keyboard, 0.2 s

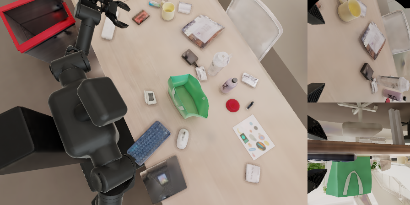R -121 1205 -39, 63 3 78, 2 -100 2, 58. L -139 997 790, 81 58 -3, -7 3 -100, 108. Camera 1215, 0 97 25, 100 0 0

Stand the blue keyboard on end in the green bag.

R> d10 w14 i1 l1 x4
